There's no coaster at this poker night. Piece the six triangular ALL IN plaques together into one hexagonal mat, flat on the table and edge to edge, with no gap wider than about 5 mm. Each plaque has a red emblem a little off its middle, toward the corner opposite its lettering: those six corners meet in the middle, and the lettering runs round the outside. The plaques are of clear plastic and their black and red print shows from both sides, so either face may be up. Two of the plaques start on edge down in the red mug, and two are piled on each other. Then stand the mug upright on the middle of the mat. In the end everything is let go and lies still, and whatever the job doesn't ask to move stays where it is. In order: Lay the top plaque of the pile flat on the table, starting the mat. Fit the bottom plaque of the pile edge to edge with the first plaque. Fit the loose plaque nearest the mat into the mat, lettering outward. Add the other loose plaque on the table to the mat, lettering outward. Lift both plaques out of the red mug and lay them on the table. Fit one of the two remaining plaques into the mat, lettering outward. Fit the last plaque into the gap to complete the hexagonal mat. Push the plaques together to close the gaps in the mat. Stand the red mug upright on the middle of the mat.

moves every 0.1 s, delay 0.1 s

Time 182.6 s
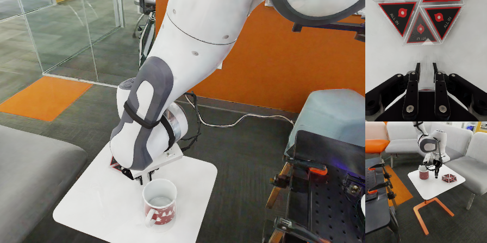C538 R477657367503600501586497551026e534502326

R485507510
R486507509
R487506507
R488506505
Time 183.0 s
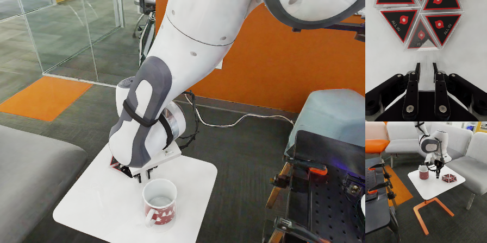C538 R475657369502600501586498551026e534503327

R489506503
R490506502
R490505502
R490505502
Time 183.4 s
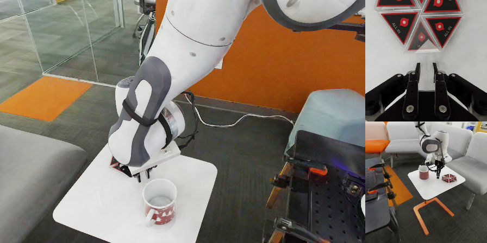C538 R475657370502600501586498551026e534504327

R491505502
R494504501
R497502501
hold
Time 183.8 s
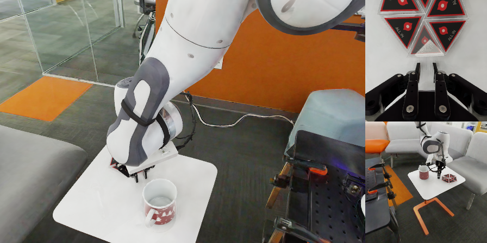C538 R473659370500600500586500551026e534505329

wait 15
R501499500
R500499501
R499499502
R499499503
R498499504
R498499505
R497500506
R497500507
R496500508
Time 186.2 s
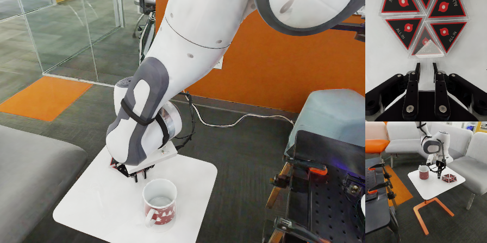C538 R472659371500600500586500551026e534505329

R495500508
R494500508
R494501508
R494502508
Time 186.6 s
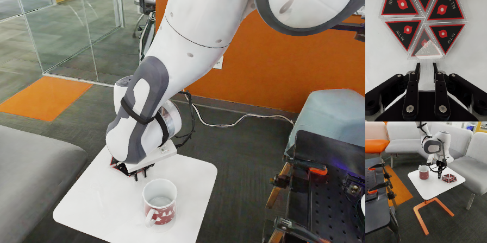C538 R472658371501600500586500551026e534505329

R494502508
R494503508
R494503507
R495503507
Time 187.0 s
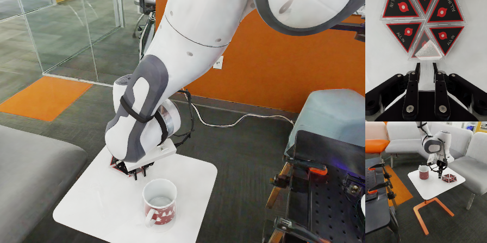C538 R472658372501600500586499551026e534505330

R495504506
R496504506
R496504505
R497505504
R498505502
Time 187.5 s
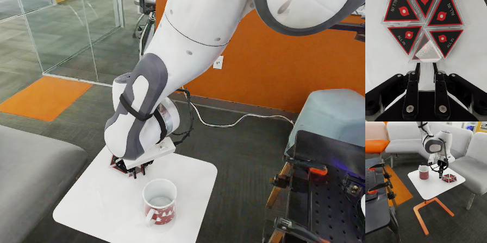C538 R471657373500600500586500551026e534506330

R498504501
R499502500
hold
hold
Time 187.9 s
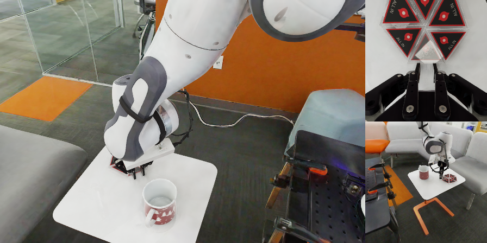C538 R470659374500600500586500551026e534507330

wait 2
R503498496
R505497492
R507496488
R509495485
R511493482
R512491480
R513489480
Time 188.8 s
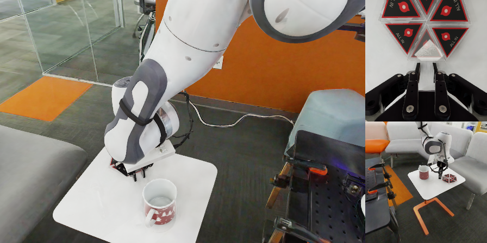C538 R472660371501600500585499552026e534507329

R513488479
R519484481
R525480483
R533475489500503501500
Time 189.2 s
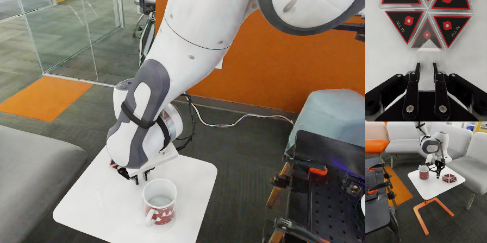C538 R474658368501600500585499553026e534504328

R540470494500503501500
R543467497
R546465499
R547464500
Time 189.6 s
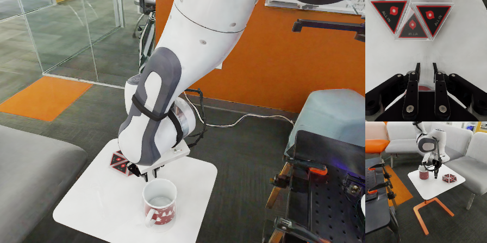C538 R482654368502600501586498551026e536497328

R547464500
R535471496
R524478492
R513485490
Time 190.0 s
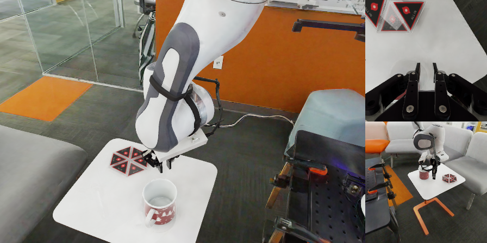C538 R493646371502600501586498551026e541488330

R508490490
R506493491
R506494493
R505494494
